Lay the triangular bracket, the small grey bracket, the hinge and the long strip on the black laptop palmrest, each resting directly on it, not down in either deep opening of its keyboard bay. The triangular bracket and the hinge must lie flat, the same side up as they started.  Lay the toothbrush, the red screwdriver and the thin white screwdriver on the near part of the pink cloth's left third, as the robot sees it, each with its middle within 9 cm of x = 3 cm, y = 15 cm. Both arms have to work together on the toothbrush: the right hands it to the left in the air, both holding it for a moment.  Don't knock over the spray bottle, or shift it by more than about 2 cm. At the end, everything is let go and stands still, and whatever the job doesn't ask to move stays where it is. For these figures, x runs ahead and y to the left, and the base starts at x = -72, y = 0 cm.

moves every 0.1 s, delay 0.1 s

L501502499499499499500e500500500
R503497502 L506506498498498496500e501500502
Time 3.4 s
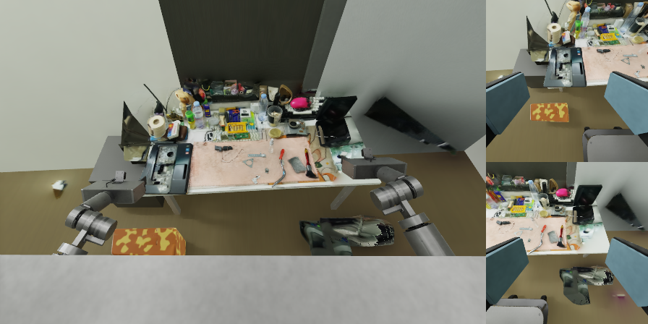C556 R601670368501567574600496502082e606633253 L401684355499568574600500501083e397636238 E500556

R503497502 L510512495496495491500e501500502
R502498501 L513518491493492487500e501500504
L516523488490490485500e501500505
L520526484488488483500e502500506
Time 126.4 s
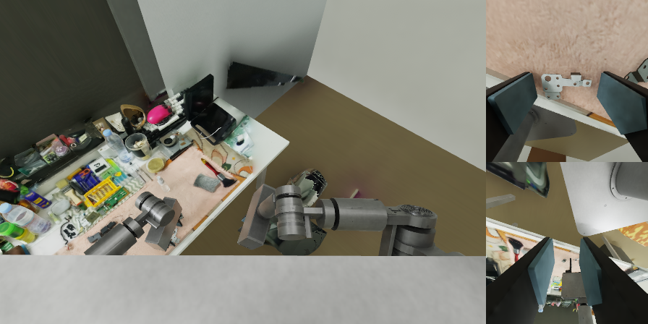C556 R502676307471595509470500405025e585612288 L438718313504600498520501598066e412633257 E500556

L500502500e491500505
L500502500e489500505
L498501500
hold
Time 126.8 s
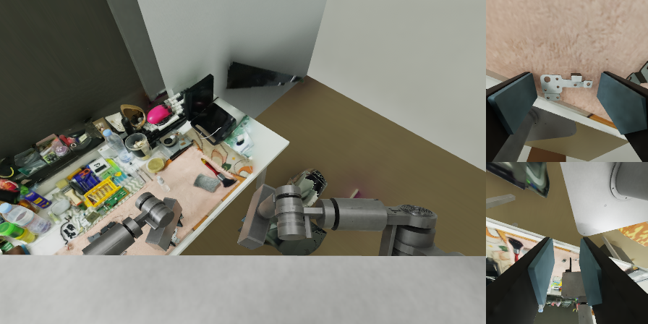C556 R502676307471595509470500405025e585612288 L438719313504600498520501598066e410633258 E500556

hold
hold
L500502500
L500502500
hold
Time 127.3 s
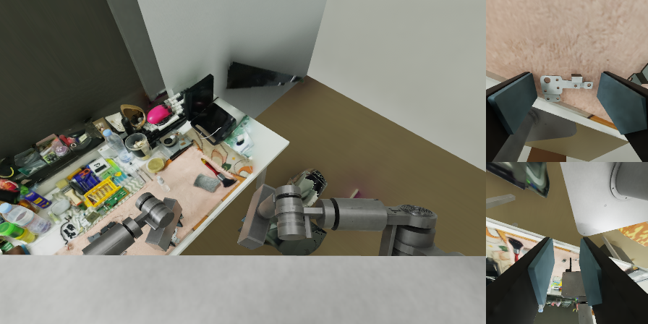C556 R502676307471595509470500405025e585612288 L438719313504600498520501598066e409633258 E500556

L500502500
L500502500500500500495e494500504
L500500500500500500495e494500503
L499500501500500500493
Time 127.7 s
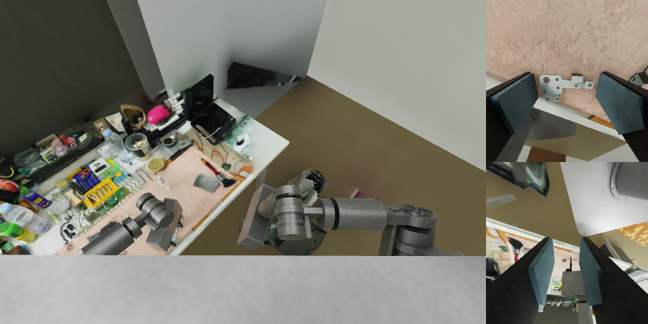C556 R502676307471595509470500405025e585612288 L439719313504600498520501598062e409633258 E500556

L500501500500500500493
L500501500500500500493
L501501500500500500493
L500500500500500500493
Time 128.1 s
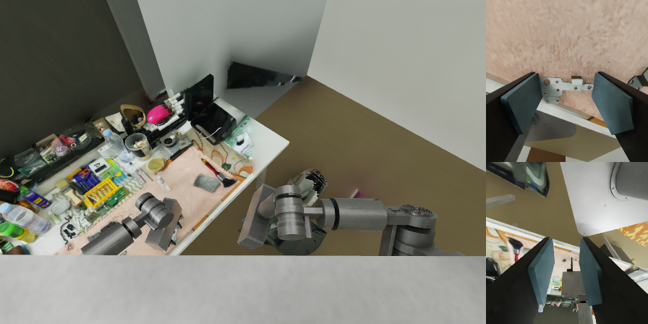C556 R502676307471595509470500405025e585612288 L438720313503600498520501598053e408633259 E500556

L500500500500500500493
L500501500500500500493
L500501500500500500495
L500500500500500500495
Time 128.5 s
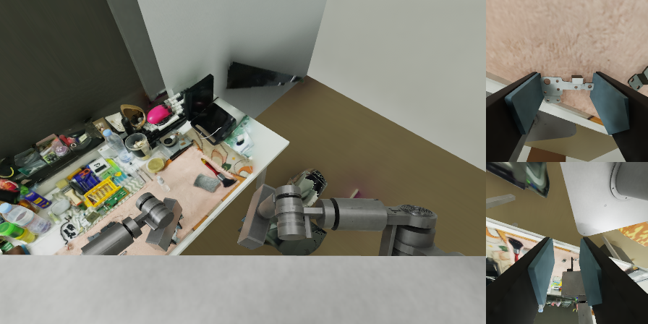C556 R502676307471595509470500405025e585612288 L438720313504600498520501598050e408633259 E500556

L500497500500500500506
L500494500
L500493500
L500493500
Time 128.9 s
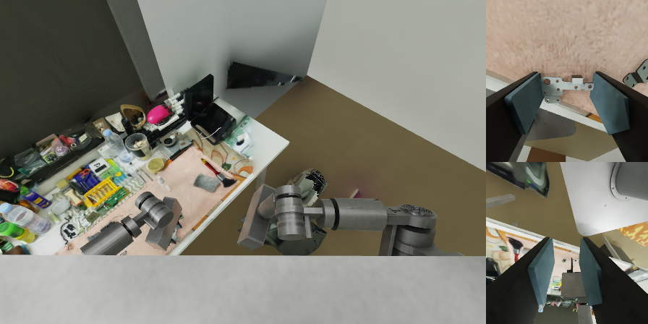C556 R502676307471595509470500405025e585612288 L438718313504600498520501598050e408633259 E500556

L500493500
L500492500e492500502
L500495500e493500503
hold
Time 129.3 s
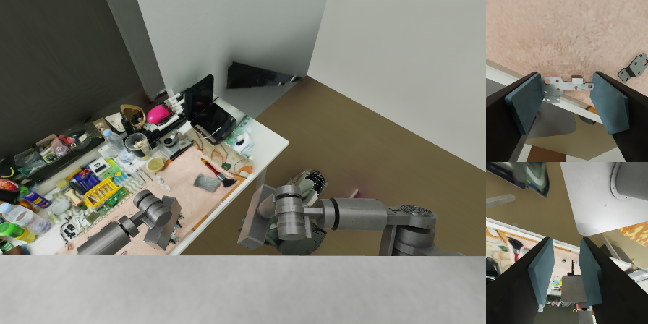C556 R502676307471595509470500405025e585612288 L438715313504600498520501598050e406633259 E500556

hold
hold
L500491501e499500500
L501469502e498500500
L500455501e497500500
